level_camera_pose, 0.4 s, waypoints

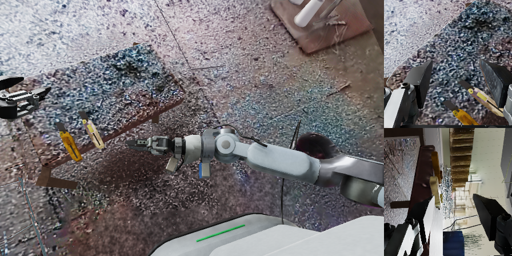R -88 580 143, -100 -1 0, 1 -100 0, 46. L -262 398 216, 14 68 72, 96 9 -27, 53. Camera 864, 15 93 33, 99 -16 0
R478645286400499500501400500046 L434600304514568572596509473053

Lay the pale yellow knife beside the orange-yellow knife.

R478645286400498501502400500046 L434600304514568572596509473054
